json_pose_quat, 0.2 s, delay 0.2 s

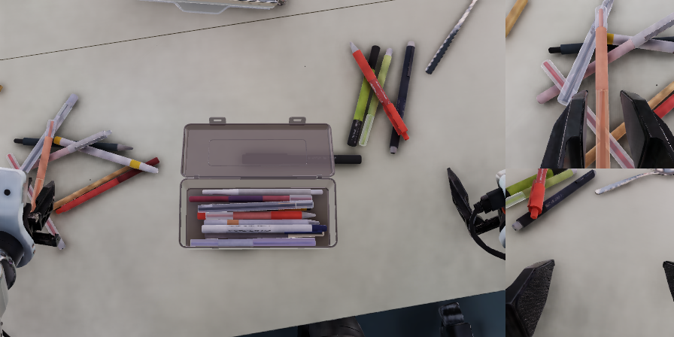R 275 -320 35, 89 13 -44, 22 -97 15, 82. L 329 218 32, 73 -23 -64, -30 -95 1, 25. Camera 142 -15 844, 20 -3 -98, -15 -99 0
{"right": {"position": [0.275, -0.320, 0.035], "rotation": [0.004, 0.839, 0.132, 0.528], "gripper": 0.082}, "left": {"position": [0.329, 0.218, 0.032], "rotation": [0.067, 0.896, -0.136, 0.416], "gripper": 0.025}}

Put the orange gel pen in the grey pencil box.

{"left": {"position": [0.329, 0.219, 0.027], "rotation": [0.067, 0.897, -0.140, 0.414], "gripper": 0.000}}
